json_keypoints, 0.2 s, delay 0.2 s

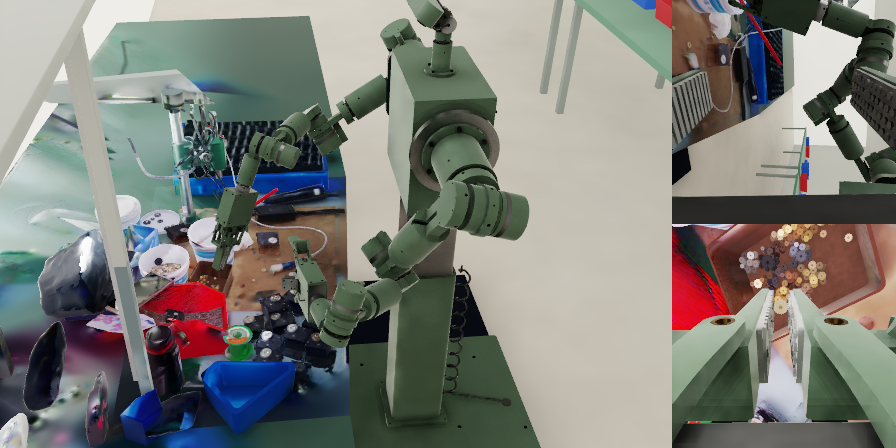R 591 -52 100, 34 20 -92, -62 -68 -38, 9. L 400 172 276, 19 -97 -16, -2 -17 99, 83. Base. Head 0 55. Camera 433 1524 1288, -8 -82 -56, -100 10 0
{"right": {"points": [549.4, -76.1, 209.6, 599.8, -42.0, 105.2, 581.6, -61.9, 94.0]}, "left": {"points": [377.9, 287.8, 295.7, 399.0, 162.8, 326.9, 401.3, 180.2, 225.6]}, "base": [0.0, 0.0, 0.000], "head": [0.000, 0.959]}

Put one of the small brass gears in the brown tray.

{"right": {"points": [575.7, -67.0, 164.8, 628.7, -31.3, 62.5, 613.5, -48.0, 51.8]}, "left": {"points": [378.0, 287.7, 295.7, 399.1, 162.5, 328.1, 401.4, 180.3, 224.4]}}
